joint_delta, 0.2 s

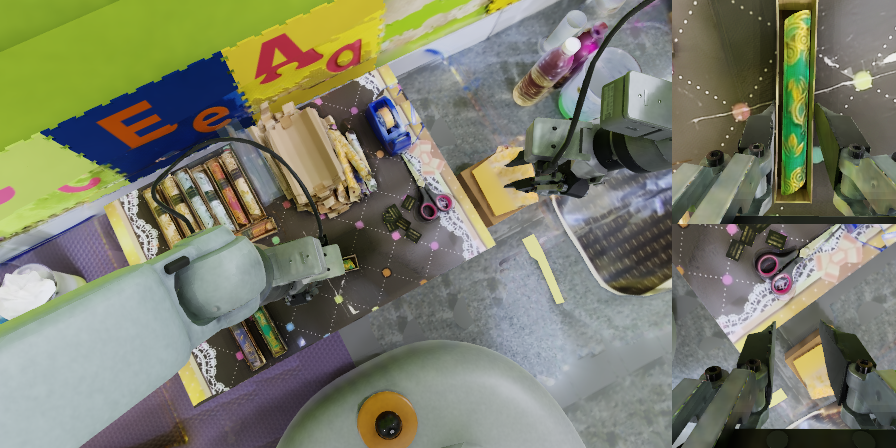R joints 100 30 -160 119 73 -23 -21, 362 -306 172, 21 27 -94, 83 -56 2, 28. L joints -39 -69 106 -98 -62 23 21, 372 -6 33, -7 -30 -95, -98 22 0, 24. Camera 321 -17 753, 15 -7 -99, -45 -90 0

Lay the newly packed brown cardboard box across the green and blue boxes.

R500500500500500500500501 L477508493481493509509498
